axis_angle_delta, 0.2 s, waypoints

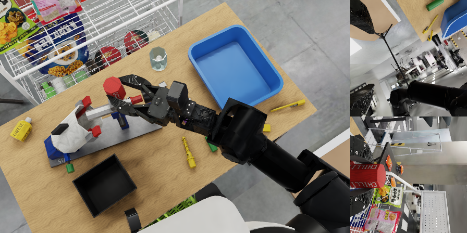R 520 -72 292, 85 52 -9, 53 -85 2, 44. L 119 -94 119, -15 -98 -13, -51 -4 86, 92. Camera 137 6 1077, 28 -19 -94, -57 -82 0

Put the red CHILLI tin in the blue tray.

right position: 0.0 -4.7 0.6; rotation: -0.86 0.51 0.07 8.9; gripper: 0.0
